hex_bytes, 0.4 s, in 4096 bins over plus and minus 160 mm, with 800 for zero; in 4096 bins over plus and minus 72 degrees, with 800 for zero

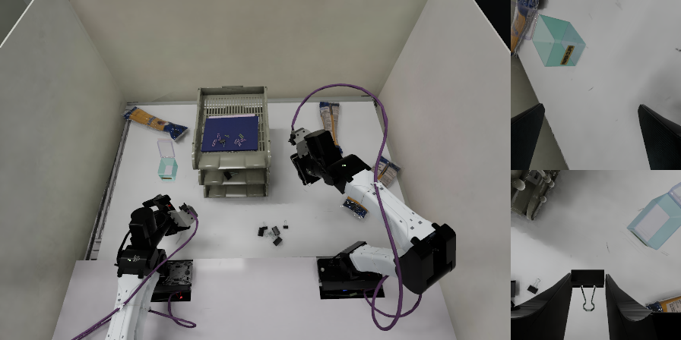R 148 783 445, -29 77 57, 85 -7 52, 29. L -307 879 371, 20 46 86, 43 75 -50, 85. Camera 968, -1 86 50, 100 1 0

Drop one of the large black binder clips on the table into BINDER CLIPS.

7D9B4ABD064E75DAA7FFF800800800800800800000
